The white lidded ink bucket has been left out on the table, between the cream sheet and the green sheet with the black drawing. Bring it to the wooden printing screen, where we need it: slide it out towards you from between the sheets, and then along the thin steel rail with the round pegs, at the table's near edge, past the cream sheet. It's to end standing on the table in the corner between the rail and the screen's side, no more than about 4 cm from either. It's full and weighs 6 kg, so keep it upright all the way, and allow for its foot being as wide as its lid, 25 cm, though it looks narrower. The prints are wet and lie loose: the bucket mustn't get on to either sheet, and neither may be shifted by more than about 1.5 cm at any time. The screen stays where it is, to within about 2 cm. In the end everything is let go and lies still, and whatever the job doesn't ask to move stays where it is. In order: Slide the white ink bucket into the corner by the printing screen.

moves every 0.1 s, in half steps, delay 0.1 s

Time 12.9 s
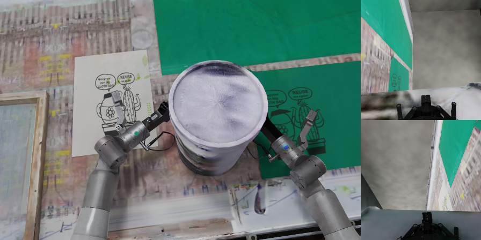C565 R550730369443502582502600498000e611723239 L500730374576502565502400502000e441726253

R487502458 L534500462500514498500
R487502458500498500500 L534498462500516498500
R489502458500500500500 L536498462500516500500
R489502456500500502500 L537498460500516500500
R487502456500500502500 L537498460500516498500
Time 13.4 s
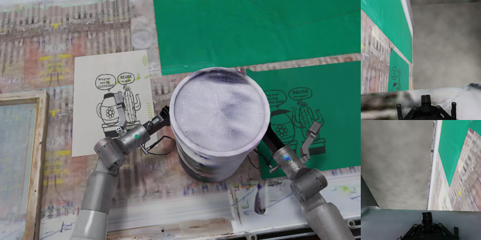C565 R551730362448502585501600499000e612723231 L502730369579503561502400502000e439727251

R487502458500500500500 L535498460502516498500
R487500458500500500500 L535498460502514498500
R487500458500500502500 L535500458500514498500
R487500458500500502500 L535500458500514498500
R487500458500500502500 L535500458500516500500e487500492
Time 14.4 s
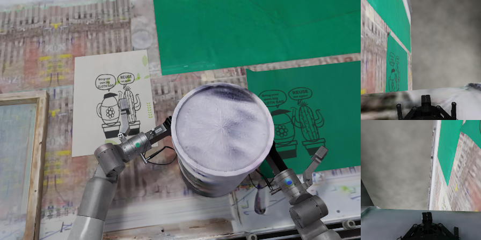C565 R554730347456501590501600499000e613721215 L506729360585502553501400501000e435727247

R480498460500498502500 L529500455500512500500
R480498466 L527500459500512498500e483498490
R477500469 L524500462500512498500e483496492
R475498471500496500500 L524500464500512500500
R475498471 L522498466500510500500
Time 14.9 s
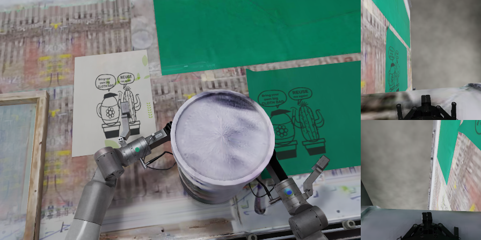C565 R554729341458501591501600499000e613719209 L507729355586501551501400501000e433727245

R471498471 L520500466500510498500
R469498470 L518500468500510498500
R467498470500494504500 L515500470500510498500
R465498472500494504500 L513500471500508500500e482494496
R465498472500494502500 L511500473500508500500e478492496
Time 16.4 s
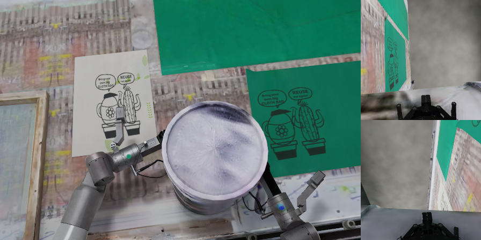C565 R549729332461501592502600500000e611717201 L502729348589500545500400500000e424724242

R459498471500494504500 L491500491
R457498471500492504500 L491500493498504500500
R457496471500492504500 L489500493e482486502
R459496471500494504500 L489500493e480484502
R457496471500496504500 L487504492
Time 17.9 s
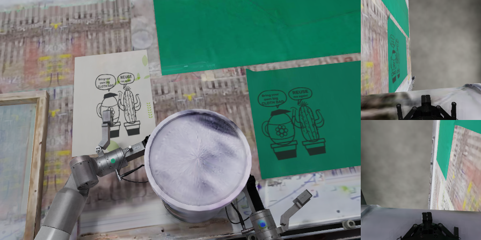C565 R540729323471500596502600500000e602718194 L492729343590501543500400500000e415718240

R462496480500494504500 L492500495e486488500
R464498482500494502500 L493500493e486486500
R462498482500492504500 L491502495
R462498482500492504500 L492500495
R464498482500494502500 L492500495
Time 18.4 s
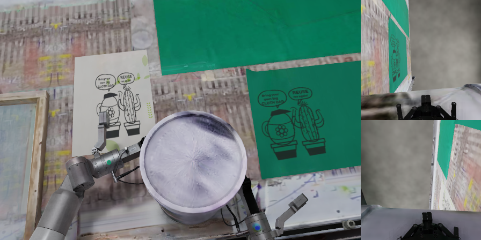C565 R538729321473500596501600500000e600719192 L490729342590500543500400500000e412716239

R464498480500492502500 L494500495
R464498482500492504500 L494500495
R464498482500492502500 L492500495
R462498482500492502500 L492502495e488486501
R462498482500490504500 L492502495e488486503
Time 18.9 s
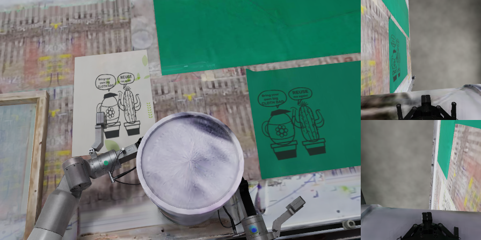C565 R536729320474500597501600501000e598719192 L488728342591500543500400500000e411715238

R464498484500490504500 L492502497
R464498484500490502500 L492500497
R462498484500490502500 L492500497
R462500482500490502500 L492502495500502498500
R464500484500490502500 L492502495
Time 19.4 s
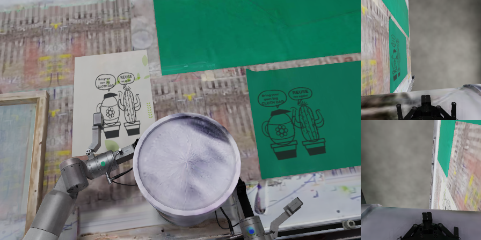C565 R534728319473499596501600501000e598719191 L486728341591500542500400500000e409713238

R466500484500492504500 L496502498
R469500487500492504500 Le494492501
R469500487498490502500 Le494492501
R471500487498490502500
R471498487500490502500
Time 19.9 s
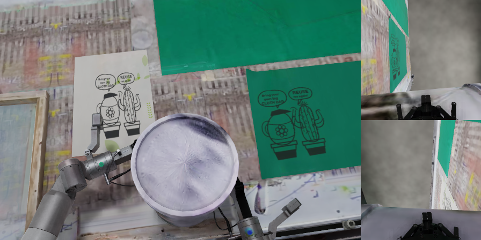C565 R533728318473500596501600501000e597719191 L485728341591500542499400500000e409713238

R471500487500490502500
R471500487500492502500
R471500487500492502500
R471500487500490502500
R473500487500490502500
R473500487500490502500
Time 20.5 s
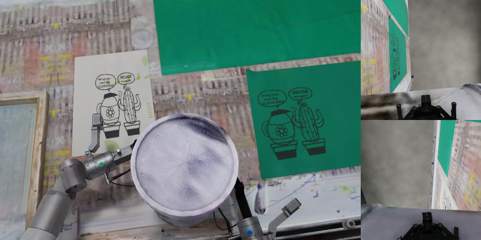C565 R533728318473499596501600501000e597719191 L485729341591500542499400500000e408712238

R473500489500492502500
R473500489500492502500
R473500489500492502500
R473500487500492502500
R473500487500492502500
R473500489500492502500
R471500487500490502500 L498500500
R468500484500490502500 L494500499
R464500484500490502500 L490500497
R460498481500488502500 L487500494
R454498477498486502500 L483500492
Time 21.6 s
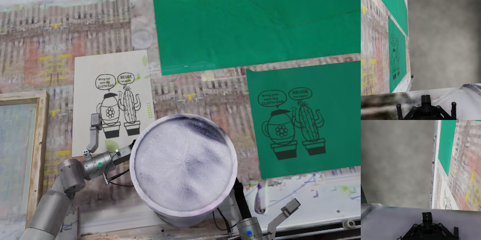C565 R532728318473499596501600501000e597719191 L484728340591499542499400500000e408712238

R452498477498484502500 L481502490
R451498474500482502500 L481502490
R451498474500482502500 L481502490
R451498474500482504500 L481502490e483482492
R451498474500482504500 L481502490e483480494
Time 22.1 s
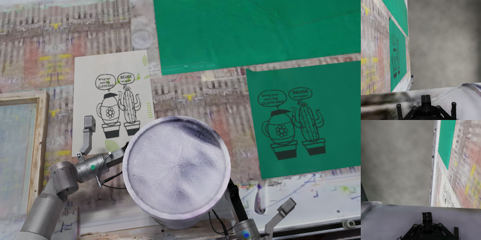C565 R528728316467500595501600501000e598719192 L480728338591499542499400500000e406710236

R450498476500482502500 L481502492
R450498478500482502500 L483500494
R450498478500482502500 L483502494
R452498479500482502500 L480502496
R452498481500482502500 L480502496500498500500
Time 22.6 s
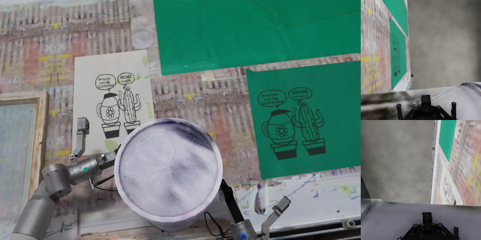C565 R523728314461499592501600501000e599719193 L475727337591499542499400500000e403707235

R454498481500484502500 L480502496
R454498481500484504500 L482504496e488484499
R454498481500484504500 L482502496e488482501
R454498479500484502500 L480504496
R454496479500484502500 L480504496500498500500
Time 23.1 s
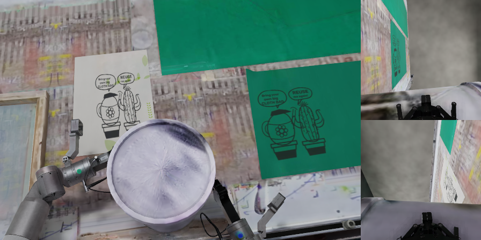C565 R519728314456499590500600501000e599720195 L471727336590499543499400499000e401705234

R454496479500484502500 L482502496
R454498481500484502500 L482504496
R456498481500484502500 L480502496500498500500
R458496479500484502500 L480502496e489484493
R458496479500484502500 L482504496498496500500e489482495
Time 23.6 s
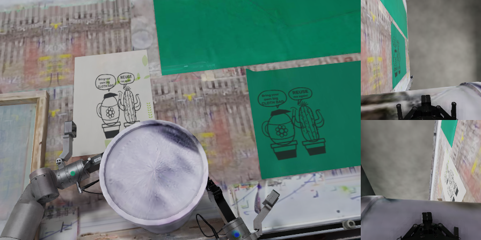C565 R515728313451499587501600501000e599721197 L466727335590498544498400499000e399703232

R456498479500486502500 L482502496
R456496479500486504500 L485502494
R456496479500484504500 L485502494500498500500
R458496479500484502500 L484504496
R460496479500486502500 L484502496
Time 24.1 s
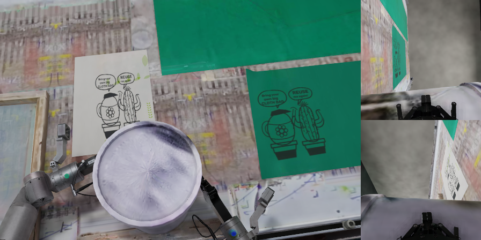C565 R511728313447499585500600502000e599723199 L462727334589498546498400499000e398700231

R460496479500486502500 L482502496500498500500
R460496479500486502500 L482502496
R460496477500486504500 L482504496500498502500
R458496477500486504500 L484502496e491484495
R458496477500486502500 L484502496498498500500e490484497
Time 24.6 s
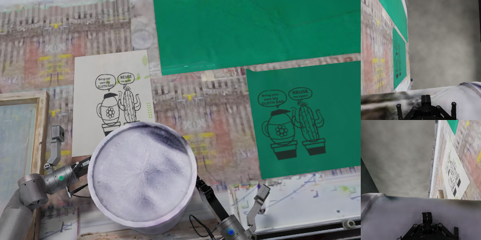C565 R508728313444499583500600502000e599724201 L458727333588498547498400499000e397699230

R458496477500484502500 L484502496498496500500
R460496477500486502500 L484502496
R462496478500486502500 L487502494
R462496478500486504500 L486502496
R460496477500486504500 L484504496500498502500
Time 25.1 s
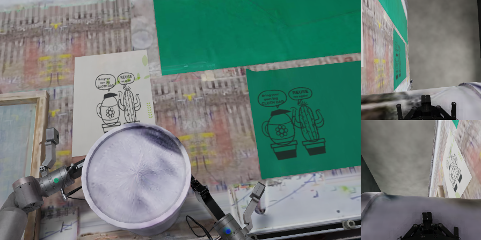C565 R504728313440499580500600502000e599725202 L455727332587498549498400499000e395697229

R460496477500486502500 L484502496
R460496475500486502500 L486502496500498500500
R462496476500486502500 L486500496
R462496476500486504500 L486502496
R462496476500486504500 L484502496500498500500
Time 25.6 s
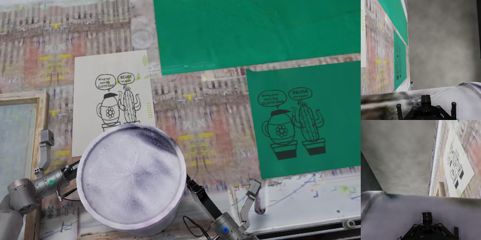C565 R501728312437498578500600502000e598725204 L451727331587498550498400499000e394696227

R462496476498486502500 L486502496
R460496475498488502500 L486504496500496500500e494486497
R460494475500488504500 L486502496e494484499
R462496476500486504500 L487504494
R464496476500486502500 L486500498
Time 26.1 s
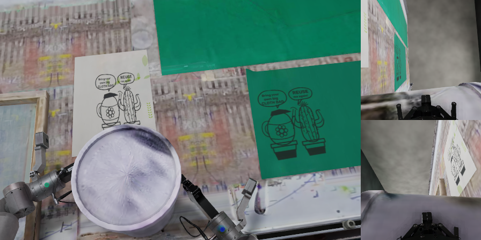C565 R498728312435498576500600502000e597726206 L448727331586497552497400499000e393694227

R464496476500488502500 L486502498
R464496476500488502500 L488502497498498500500
R463496474500488502500 L486502496
R463496474500486502500 L489504495
R465496474500486504500 L488502497500498502500
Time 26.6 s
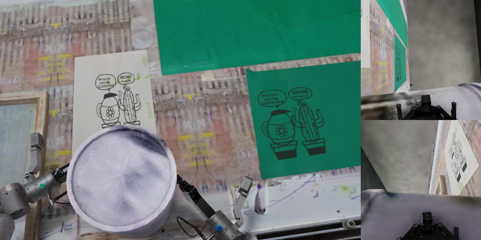C565 R495728312433498574500600502000e597727207 L445727330585497553497400499000e393693226

R465496474500488504500 L486502496
R465496474500488502500 L486502496
R463496474500488502500 L488502497500498500500
R463496474500486502500 L488502497
R465496474498486502500 L489502495
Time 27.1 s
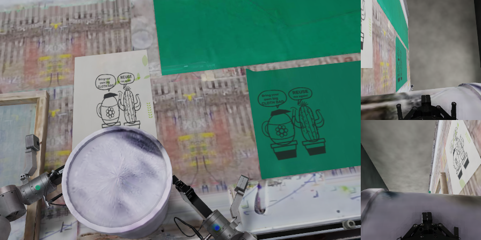C565 R493727311431498572499600502000e596728209 L442727329584498554498400499000e392692225

R465496474498488502500 L486502496
R465496474500488502500 L486502496498498500500
R465496474500488504500 L486502496
R467496474500488504500 L488502497
R469496474500488502500 L492502497
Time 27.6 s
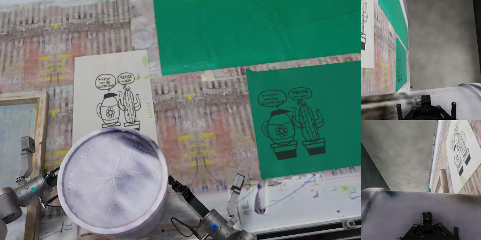C565 R490727311429498570499600502000e595729210 L439727329584497555498400499000e392691224

R469496472500488502500 L492502497500498500500e496488502
R469496472500488502500 L492502497e496488502
R469496472500488502500 L494502497
R467496472498488502500 L492500499
R467496472498488504500 L490502499
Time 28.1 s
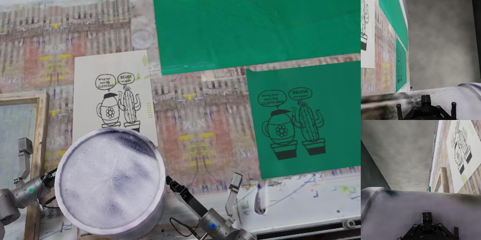C565 R489727311428498569499600502000e595729211 L438727328583497555497400499000e392689225

R469496472500488504500 L492502499500498500500
R469496472500488502500 L492500497
R469496472500488502500 L491502495
R469496472500488502500 L492502497
R469496472500488502500 L492504497
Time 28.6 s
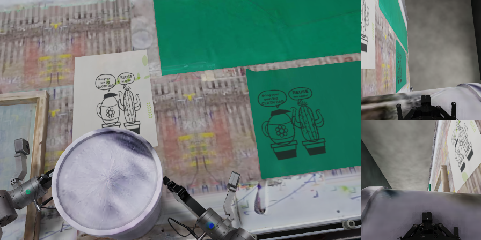C565 R487727310426498567499600502000e594729212 L436726328583497556497400498000e391689224

R467496472500488502500 L492502497498498500500
R469496472498488504500 L492502497
R471496473498490504500 L496504498
R475496475500490502500
R477496475500492502500
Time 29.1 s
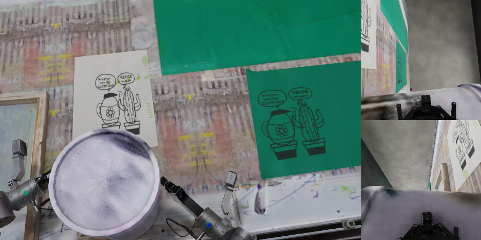C565 R485727310425498566499600502000e593730213 L434726327582497557497400499000e391689224

R477496475500492502500
R479496475500492502500
R479496475500492502500
R479496475500492502500
R479496475500492502500
R479496475500492502500
R479496475498492502500
R479496475498492504500
R479496475500492504500
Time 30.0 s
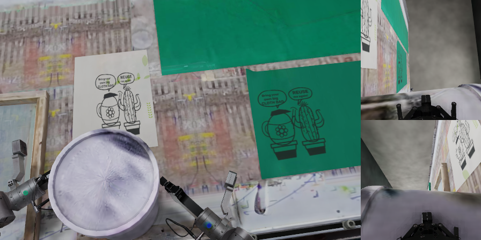C565 R485727310425498566499600502000e593730213 L434727327582497557497400499000e391689224

R479496475500490502500
R479496475500490502500
R479496475500492502500
R479496475500492502500
R475496475500490502500 L498500498
R473496475498490502500 L494500497
R469496474498488502500 L490500497
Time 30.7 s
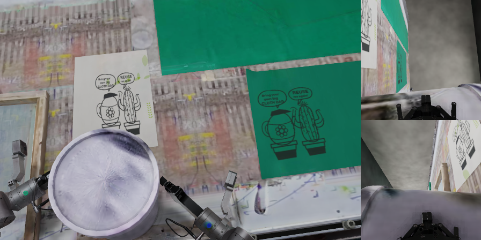C565 R485727310425498566499600502000e593730213 L434727327582497557497400499000e391689224

R467496472500488504500 L488500497500498500500
R467496472500488504500 L486498496
R467496472500488502500 L486498496502496500500
R467494472500488502500 L486500496
R465494470500486502500 L489500495
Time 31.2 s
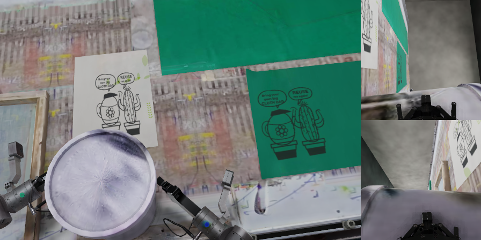C565 R483727310424498565499600502000e592730214 L431727326581497558497400498000e391688223

R465496470500486502500 L488500497
R465496470500488502500 L487500494
R467496472498488504500 L487500494500498502500
R467494472498488504500 L489500495
R467494472500488502500 L489498495
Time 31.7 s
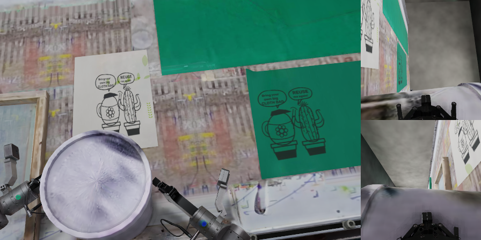C565 R480727309422498562498600502000e591731216 L429727325581497559497400498000e391687222

R467494470500488502500 L491498495500498500500
R467494470500488502500 L488500497
R467494470500486502500 L489500495
R467494470500486502500 L489500495500498500500
R467496470500488502500 L489502495
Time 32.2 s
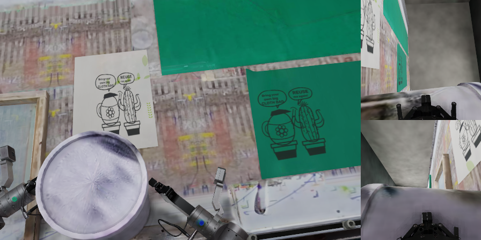C565 R478727309420498560499600502000e591732217 L427726324580497559497400498000e390687221

R467496470500488504500 L488500497
R467494470500488504500 L486500496500498500500
R469496470500488502500 L486500496
R469494470500488502500 L488500497
R469494472500486502500 L488500497500498502500
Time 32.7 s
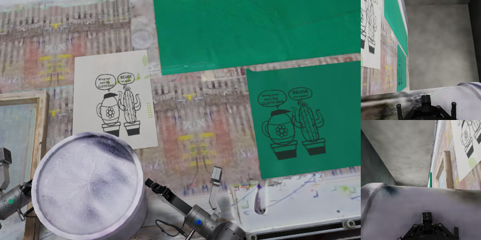C565 R476727308419497558498600502000e590732218 L424726323580496560497400498000e390686221

R467494472500486502500 L488500497
R469494472500488502500 L488500499500496500500
R469496472500488502500 L488500499
R469494470500488504500 L488500497
R469494470498488504500 L488500497
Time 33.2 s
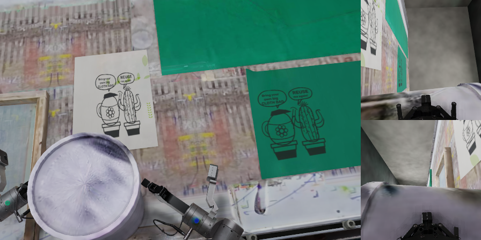C565 R473727308417497555498600503000e589733220 L422726323579496562497400498000e390686220

R469496470498488502500 L488500497
R469494470500488502500 L488500499
R471494471500488502500 L488498499500498500500
R469494470500488502500 L490498499
R469494470500488502500 L490498497
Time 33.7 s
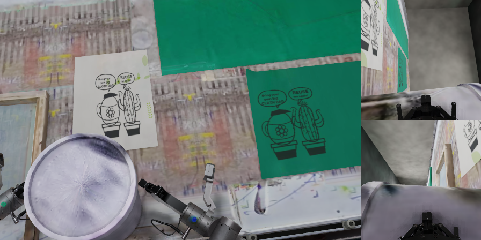C565 R471727308416497553498600502000e588733222 L419726322578496562497400498000e390686220

R469494470500486502500 L488500497500498502500
R469494470500486504500 L488500497
R471494471500488504500 L488500497500498500500
R471494471500488502500 L488500497
R469494470500488502500e500502516 L488502497500496500500
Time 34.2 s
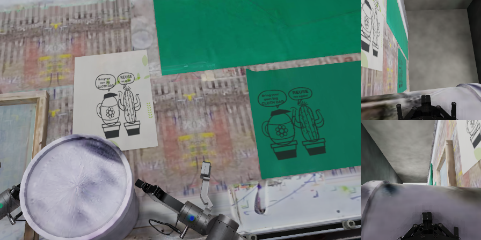C565 R469727308414497551498600502000e587733224 L417726322578496563497400498000e390685220

R469494470500488502500 L488500499
R471494471500488502500 L488502497
R473494473500488502500 L488500497
R473494473500488502500 L488498497500498502500
R471494473500490502500 L490498497
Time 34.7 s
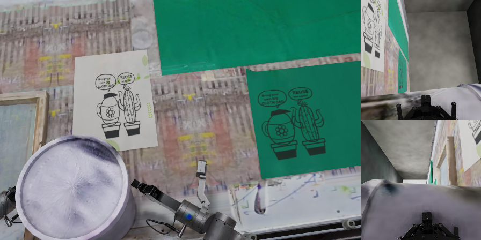C565 R466727307412497548498600502000e587734227 L414726321576496564497400498000e390685219

R471494471500490502500 L488498497500496500500
R471494471500488502500 L488500497
R471494471500488502500 L488502497
R471494471500488502500 L488500497502498500500
R471494471500488502500e500500518 L488500497
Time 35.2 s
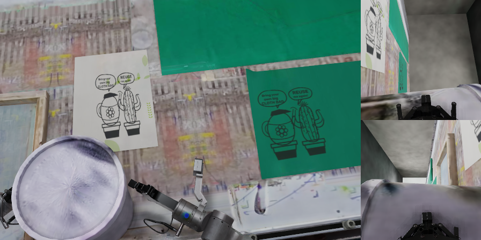C565 R464727307411497546498600502000e585734228 L412726320575496566497400498000e390684219

R471494469500488502500e502500518 L490502497500496502500
R473494469500488502500 L488500497
R473494471500488502500 L491500495
R473494471500488502500 L488500497500498500500
R473494471500488502500 L488500497
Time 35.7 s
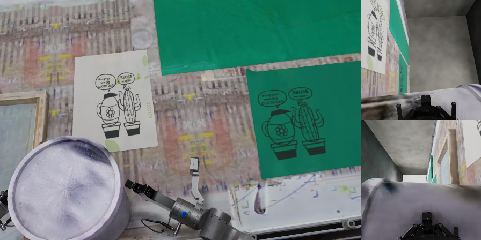C565 R462727307410497543498600502000e585734232 L409726320574496567497400498000e389684218

R471494471500488504500 L488500497500496500500
R471494471500488504500 L488500497
R471494469500488502500 L489500495
R471494469500488502500e498500516 L488498497
R471494469498488502500e500498518 L488500497500498500500
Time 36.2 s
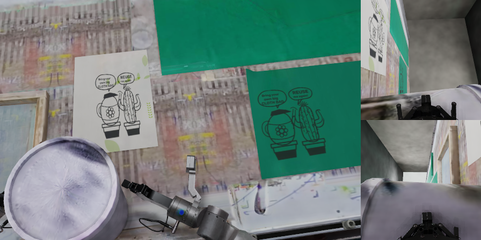C565 R460727307409497541497600502000e584734233 L407726319572496569497400498000e389683218

R473494469500488502500 L490498499
R475494471500490502500 L488500497
R475494471500490502500 L488500497500498500500
R475494471500488502500 L490498499
R473494471500488502500 L492500499
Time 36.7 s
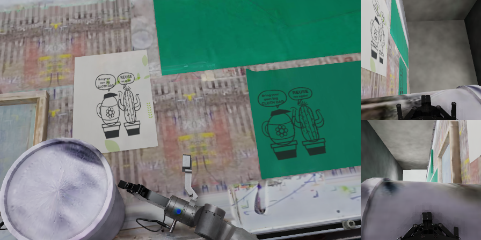C565 R457727307408497539497600502000e584734237 L404726318572496570496400498000e389683218

R473494471500488502500 L490500499e503508492
R482494480500490502500e502498518 L485498506500494500500e501508492
R489492489500492502500e506496523 L481496510500490500500
R493492491502492502500 L487498507500492500500
R496490498 L485494504502492500500
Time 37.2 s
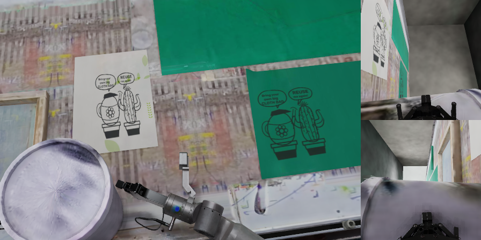C565 R456727307406497535497600501000e584733240 L401726319568496573496400498000e389684217

R500490502 L486496500502494502500
R503488506 L484496498500494502500
R505490511 L486494500500494500500
R509494513 L488494499500494502500
R507498511 L492496499
